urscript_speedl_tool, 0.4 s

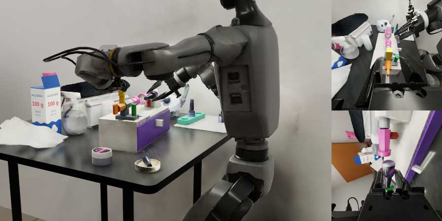R -39 199 1172, -80 58 16, 56 81 -16, 24. L -128 159 1044, 29 42 86, 95 -3 -31, 35. Camera 340, 0 21 98, 100 -1 0

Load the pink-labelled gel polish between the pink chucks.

speedl(in_tool([-0.004, 0.001, 0.000, 0.00, 0.01, 0.01]), a=5) # right
rq_move(255) # right
speedl(in_tool([0.000, 0.000, 0.000, 0.00, 0.00, 0.00]), a=5) # left
rq_move(143) # left
